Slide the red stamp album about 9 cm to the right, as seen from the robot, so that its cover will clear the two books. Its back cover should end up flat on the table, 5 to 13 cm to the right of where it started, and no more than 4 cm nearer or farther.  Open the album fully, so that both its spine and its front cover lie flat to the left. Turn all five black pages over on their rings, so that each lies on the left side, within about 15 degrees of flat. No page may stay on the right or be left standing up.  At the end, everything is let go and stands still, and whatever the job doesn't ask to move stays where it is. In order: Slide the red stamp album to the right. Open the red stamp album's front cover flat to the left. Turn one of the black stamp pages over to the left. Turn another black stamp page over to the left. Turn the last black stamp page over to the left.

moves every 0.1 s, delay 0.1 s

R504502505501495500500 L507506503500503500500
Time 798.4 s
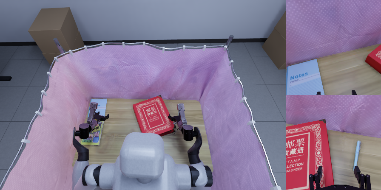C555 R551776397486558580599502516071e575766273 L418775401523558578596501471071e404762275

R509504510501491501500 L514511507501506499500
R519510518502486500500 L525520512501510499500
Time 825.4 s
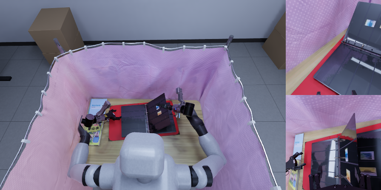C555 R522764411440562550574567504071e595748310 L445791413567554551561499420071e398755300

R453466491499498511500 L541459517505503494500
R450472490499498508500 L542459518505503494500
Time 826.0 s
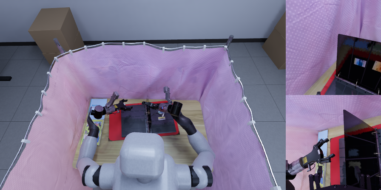C555 R493754405432555548565576504071e581752317 L470770423576541551556499417071e407756312

R488506496502500495500 L513485508502501498500
R520512502503500490500 L495498498500500501500
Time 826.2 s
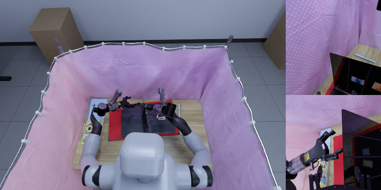C555 R487755403433556548566575505071e579753318 L475766425577539551555500416071e409756314

R546519510504501485500 L474512491498498504500
R552523510505501483500 L464518486497497505500
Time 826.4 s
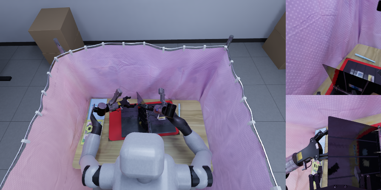C555 R496759405439562549573568506071e583752317 L471769423576541551556500417071e407756312

R555526511505502482500 L458527483496497506500
R554528510504501483500 L459532482495497507500
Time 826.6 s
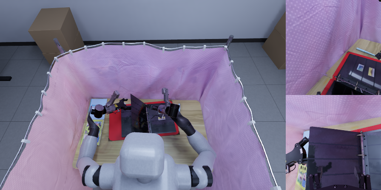C555 R507764408448567553582557507071e588750316 L463774420573546551558500418071e404756308

R553532509503501483500 L463537482495497507500
R554535510503502482500 L468540482495497507500
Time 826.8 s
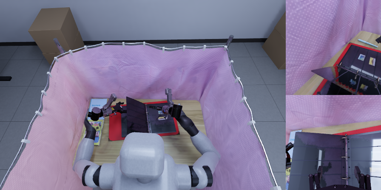C555 R515769409454570554586550508071e591749314 L457780417570550551559500419071e401755305

R551538508503501482500 L474543483495497506500
R550540507503501483500 L478544485495496506500
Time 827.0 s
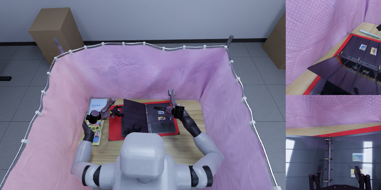C555 R527778412466575558593535509071e595747311 L450790413566556550561500421071e399756301

R547547506503501483500e508501487 L478539491496497505500
R543552505503501482500e504504488 L477533496497499503500
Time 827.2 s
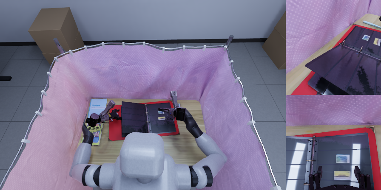C555 R538786414477576560597523509071e597747309 L446799411562560550563500422071e398756299

R527550501502501486500 L470519498
R515543500501501489500 L466507498
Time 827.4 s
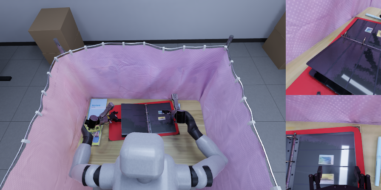C555 R544797414486577562599512508071e597748308 L442804410562562549563499422071e397755299

R506529499500500494500 L471502500
R500517499 L480505500
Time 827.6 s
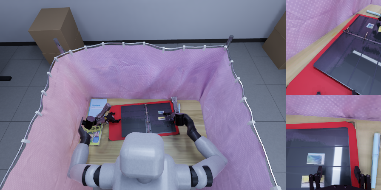C555 R545803414490578562599507508071e596748307 L435805410561562549563499422071e396754299

R500508501 L491504500
R500505500 L495503501
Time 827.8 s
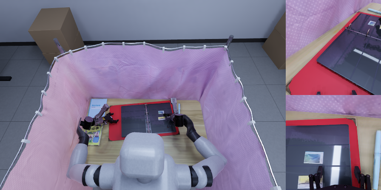C555 R545805414490578562599507508071e596749307 L434807410561562549563499422071e396754299

R500503500 L498501501
L499501501
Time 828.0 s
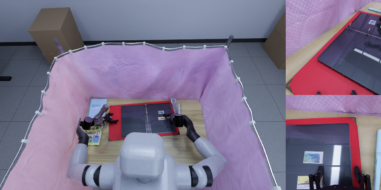C555 R545806414490578562599507508071e596749307 L433807410561562549563499422071e396754299

hold
hold
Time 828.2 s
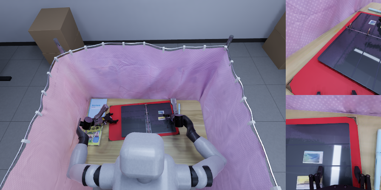C555 R545806414490578562599507508071e596749307 L433807410562561549563500422071e396754299

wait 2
R494500500 L500502500
R487500500 L502502500
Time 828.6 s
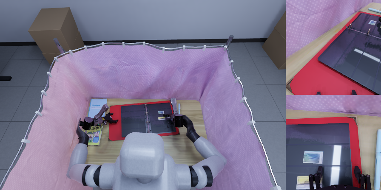C555 R545806414490578562599507508071e595749307 L433807410562561549563500422071e396754299

R485500499 L503503500
R486500498 L504504499
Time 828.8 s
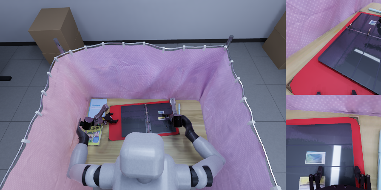C555 R543806414490578562600506508071e594750308 L433807410561561550563500422071e396754299

R492496499500500503500 L503504499
R493491499500499505500 L502503498
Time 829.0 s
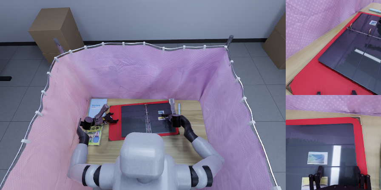C555 R542806414491578562600506507071e594750308 L434807411561561550563500422071e396754299

R492475498499499514500 L502503498
R491461498498498521500 L502503498
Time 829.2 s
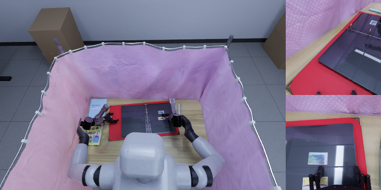C555 R543803414486577562599514506071e595749307 L434807411561561550563500423071e396754299

R486449498497497524500 L502503498
R480444498496497523500 L502503498
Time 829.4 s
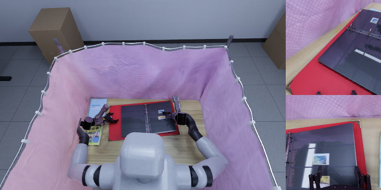C555 R542797414477576560597525506071e597748306 L434807411561561550563500423071e396754299

R471440498495496523500e497500505 L507489498501501499500
R465439497495496524500e493502509 L512474499502501497500
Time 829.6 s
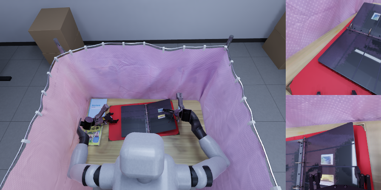C555 R536783413459573555589545506071e598747307 L435807410562561550563500422071e396754298

R468444497497498520500 L521459505504502495500
R468449495498499517500 L526453511505503495500
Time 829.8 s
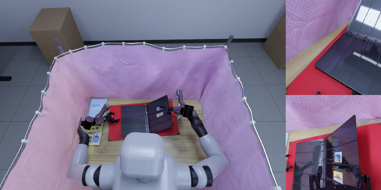C555 R530772412448567552581559505071e597747308 L439800410564558550562499422071e396754298

R461456492498498515500 L534453514505503494500
R458460492498498514500 L538454516505503494500
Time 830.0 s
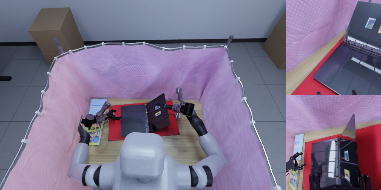C555 R524766411442564551576565505071e595748310 L443793412566555550561499421071e397754300

R453467490499498511500 L541458517506503494500
R450473490500498508500 L542460518506503494500
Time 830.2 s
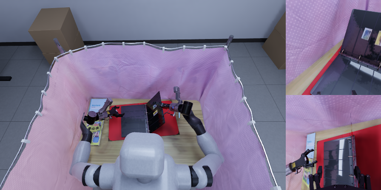C555 R514758409435558549568573504071e592749312 L453783416570550551559499419071e400755304

R445482488500498505500 L544462518505503494500
R443488487 L544462519505503494500
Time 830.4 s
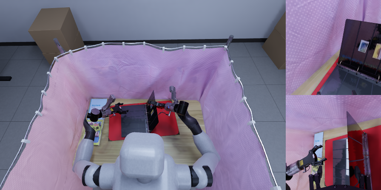C555 R503754407433556549565576504071e587751315 L461777419573546551558499418071e403756308

R447494487 L540466517505503494500
R452498488 L535471515504502495500
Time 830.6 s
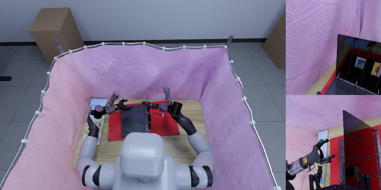C555 R492754405432555548565576504071e581752317 L470770423576541551556500417071e407756312

R482502495 L513486507
R508502499501499499500 L495497499500500501500
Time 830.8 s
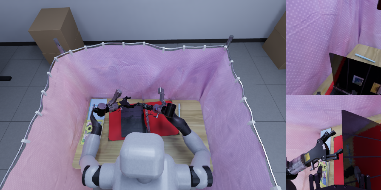C555 R487754404432555548565576505071e579753318 L474767424577539551555500417071e409756314

R530505505501501497500 L474511491498498504500
R537506506501500497500 L464517486497497505500
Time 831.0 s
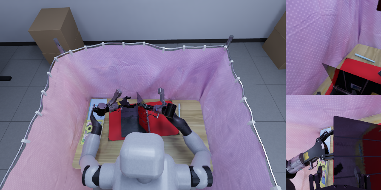C555 R492755404433556548566575505071e581753317 L471769423576541551556500417071e407756312

R540507506501500497500 L459527483496497506500
R541508507501501496500 L460532482495497507500
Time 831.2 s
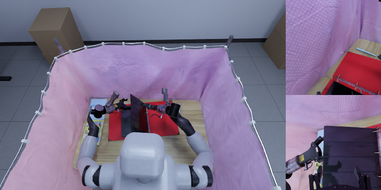C555 R499756405433557549567574506071e585752315 L463774420573546551558500418071e403756308

R540509507500501496500 L463537482495497507500
R540508507500501497500e515496489 L467540482495497507500
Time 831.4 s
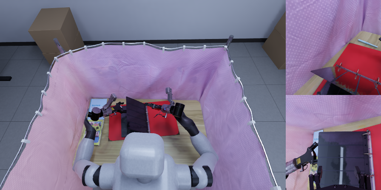C555 R507758406435558549569572506071e589751313 L455781416569551551559500420071e400755304

R541508507501501497500e515496488 L473543483495497507500
R541508507501501497500 L478544484495496506500
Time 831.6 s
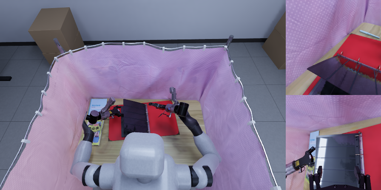C555 R512759407436559549570571506071e592750311 L451788414566555550561500420071e399755302

R541509507500501497500 L479539491496497504500
R541509507500501497500 L478535496497499503500
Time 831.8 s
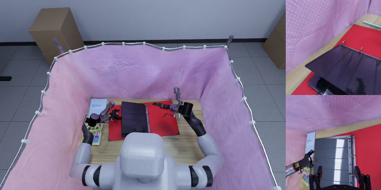C555 R522761409437560550571570506071e595748309 L446799411562560550563500422071e398756299

R541509506501501497500 L471519499
R541508506501501496500 L466506498
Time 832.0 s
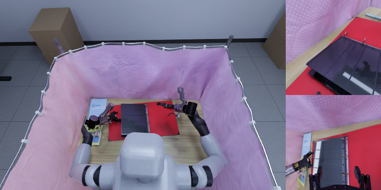C555 R527763410438561550572569506071e597747308 L443803410562561549563500422071e398755299

R532506505500501497500e518485494 L465489498
R522503504e516485497 L469479497502499499500
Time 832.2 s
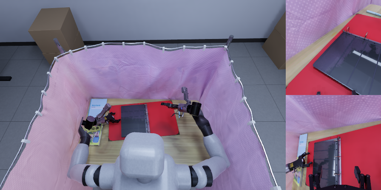C555 R535764411440562550574567506071e600745306 L436804410562562549563499422071e396754298

R512502502 L474468494503499498500
R505500501 L477463491503500498500
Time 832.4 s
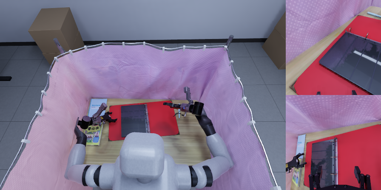C555 R539765411440562551574567505071e603743305 L430798408562560550563499423071e392752296

L481458491503500498500
Re508491500 L484458490502500498500
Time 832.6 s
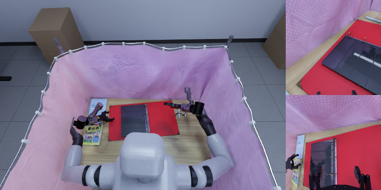C555 R539765411440562551574567505071e604742305 L426790407563558551563499423071e389750293

Re509489500 L489467492
R503499500 L492476495502500499500
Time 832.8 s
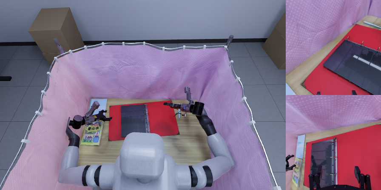C555 R539765411441563551575566505071e605741305 L424783405564557552563499423071e387748291

L497487497
L498494499
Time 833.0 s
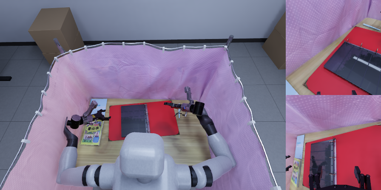C555 R539765412441562551575566506071e605740305 L423781404564556552563499423071e386747290

L500497500
L500497500
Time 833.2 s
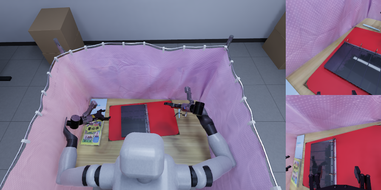C555 R539765411441563551575566506071e605740305 L423781404564556552563499423071e386747290

L500497500
L500497500
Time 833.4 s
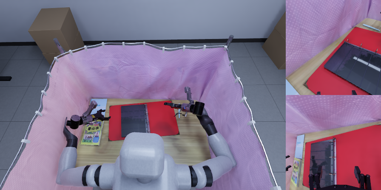C555 R539765411441562551575566506071e605740305 L423781404564556552563499423071e386747290

L499497500
hold
